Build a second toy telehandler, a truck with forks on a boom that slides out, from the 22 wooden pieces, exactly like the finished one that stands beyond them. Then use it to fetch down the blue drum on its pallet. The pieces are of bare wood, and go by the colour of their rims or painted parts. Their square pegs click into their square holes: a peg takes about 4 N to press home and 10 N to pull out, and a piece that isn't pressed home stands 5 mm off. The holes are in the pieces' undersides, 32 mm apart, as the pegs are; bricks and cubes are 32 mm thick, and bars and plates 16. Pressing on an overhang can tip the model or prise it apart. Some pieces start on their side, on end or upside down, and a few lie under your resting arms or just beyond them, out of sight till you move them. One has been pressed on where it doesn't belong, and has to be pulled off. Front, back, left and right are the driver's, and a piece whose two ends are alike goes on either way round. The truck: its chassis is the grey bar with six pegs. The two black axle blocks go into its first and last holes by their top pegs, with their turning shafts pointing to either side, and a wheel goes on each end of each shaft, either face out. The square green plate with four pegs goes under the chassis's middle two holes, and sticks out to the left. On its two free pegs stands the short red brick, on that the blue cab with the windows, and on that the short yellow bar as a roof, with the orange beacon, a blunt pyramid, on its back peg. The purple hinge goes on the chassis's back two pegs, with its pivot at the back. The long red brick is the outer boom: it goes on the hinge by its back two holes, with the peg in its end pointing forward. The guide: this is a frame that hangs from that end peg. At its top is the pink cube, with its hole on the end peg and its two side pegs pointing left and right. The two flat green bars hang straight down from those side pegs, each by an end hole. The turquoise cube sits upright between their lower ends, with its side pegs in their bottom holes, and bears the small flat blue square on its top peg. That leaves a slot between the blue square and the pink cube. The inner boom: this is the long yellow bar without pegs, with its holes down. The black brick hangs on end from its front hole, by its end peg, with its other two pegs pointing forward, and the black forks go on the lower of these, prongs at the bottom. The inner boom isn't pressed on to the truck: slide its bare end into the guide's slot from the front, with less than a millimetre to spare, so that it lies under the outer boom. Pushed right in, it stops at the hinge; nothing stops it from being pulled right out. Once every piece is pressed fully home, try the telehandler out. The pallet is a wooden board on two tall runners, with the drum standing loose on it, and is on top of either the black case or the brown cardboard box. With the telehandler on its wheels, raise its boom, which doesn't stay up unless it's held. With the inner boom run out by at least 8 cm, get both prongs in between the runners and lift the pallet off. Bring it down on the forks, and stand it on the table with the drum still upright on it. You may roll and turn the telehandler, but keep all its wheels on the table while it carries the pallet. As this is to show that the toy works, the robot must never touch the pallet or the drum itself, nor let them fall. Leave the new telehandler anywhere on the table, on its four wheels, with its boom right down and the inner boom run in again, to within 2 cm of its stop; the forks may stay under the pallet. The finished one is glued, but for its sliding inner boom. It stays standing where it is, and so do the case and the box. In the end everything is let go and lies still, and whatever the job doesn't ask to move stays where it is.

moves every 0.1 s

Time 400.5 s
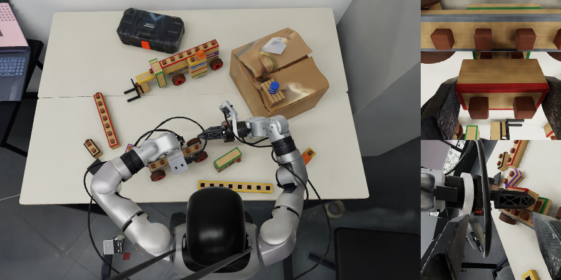C571 R485720331404527498522584549057e550705296 L460744329490597523410501457063e428689287

L498509499
L498508499
L498508499
L499507499
